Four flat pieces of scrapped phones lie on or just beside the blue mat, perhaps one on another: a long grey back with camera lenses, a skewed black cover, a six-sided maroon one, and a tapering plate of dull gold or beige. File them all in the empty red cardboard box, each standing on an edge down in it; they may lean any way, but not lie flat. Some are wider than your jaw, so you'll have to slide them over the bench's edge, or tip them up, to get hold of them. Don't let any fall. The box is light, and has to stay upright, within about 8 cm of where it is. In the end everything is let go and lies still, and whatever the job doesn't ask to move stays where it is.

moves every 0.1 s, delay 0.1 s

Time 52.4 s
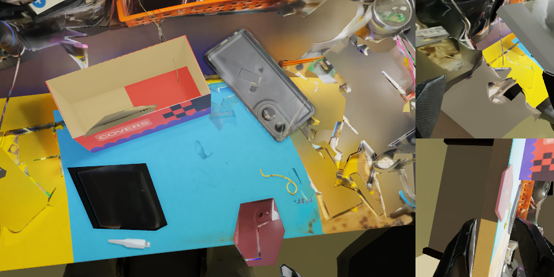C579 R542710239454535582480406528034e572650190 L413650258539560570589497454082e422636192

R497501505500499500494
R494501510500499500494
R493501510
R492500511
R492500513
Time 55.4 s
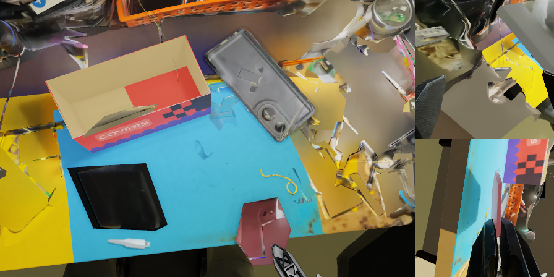C579 R537701247453535581479406529003e576644192 L413650258539560570589497454082e422636192

hold
R489485515497496503498
R478470531494491507498
R469458542493489510498
R467456544491489510498
R467457544489490509498
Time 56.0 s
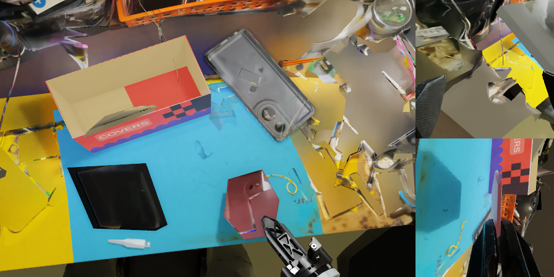C579 R531691258443538573481408533003e580640201 L413650258539560570589497454082e422636192

R466459544488489509498
R475471531489492507498
R485484517491495504498
R493493511493498501498
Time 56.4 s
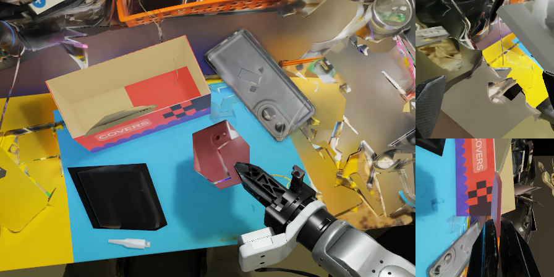C579 R521679272431540560485411542003e582639213 L413650258539560570589497454082e422636192

R493491514495498501498
R493491514496498501498
R493491514496498501498
R493491513496498501498
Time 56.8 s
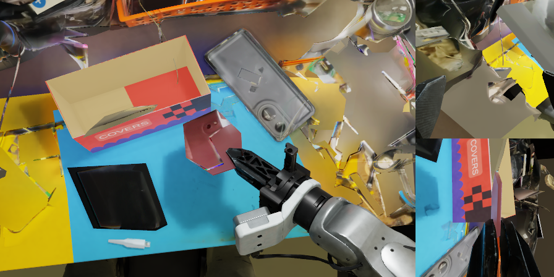C579 R518676276429543555484414548003e582641218 L413650258539560570589497454082e422636192

R493490514496497501498
R496493510497498501498
R495493511497498501498
R494492513496498500498
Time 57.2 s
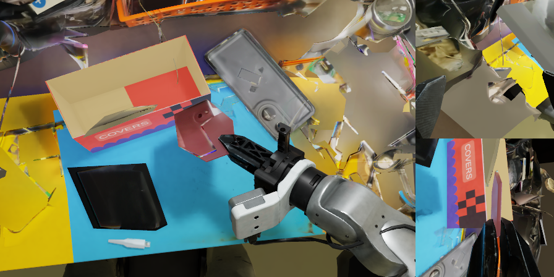C579 R516674279426546550483416552003e581643223 L413650258539560570589497454082e422636192

R492490516496498500498
R493492515495498500498
R494493514495498500498
R495492514496499500498
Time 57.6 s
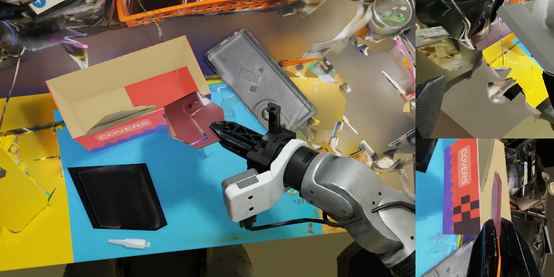C579 R513672283425549543480420556003e580646228 L413650258539560570589497454082e422636192

R495492513497499500498
R495491513497499500498
R497492510
R498492510499500500498
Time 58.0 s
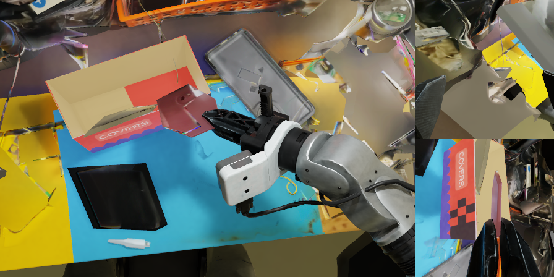C579 R511672285424552538478424561003e578647233 L413650258539560570589497454082e422636192

R497492510499500500498
R496491512499499501498
R496492511499499501498
R497491510499499500498
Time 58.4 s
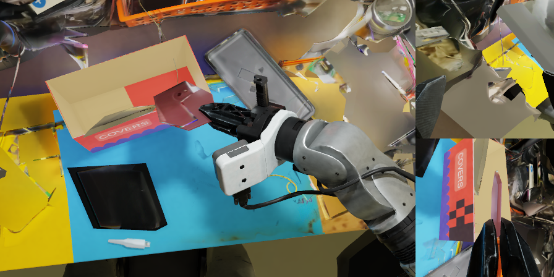C579 R510672287424555535476427563003e576648236 L413650258539560570589497454082e422636192

R496490509
R497490509500500501498
R496491510499500501498
R496490510
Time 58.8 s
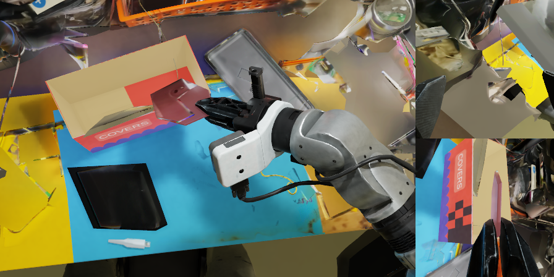C579 R509671289424557531474429565003e575648239 L413650258539560570589497454082e422636192

R496490510500499500498
R497490510500499500498
R496489510500499501498
R496490509500499501498
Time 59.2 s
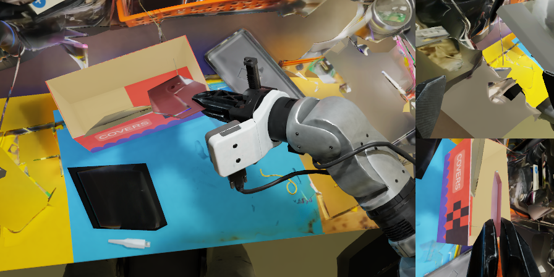C579 R508671290424559528472432567003e573648241 L413650258539560570589497454082e422636192

R496489510500499501498
R497489509
R498489507
R498489506
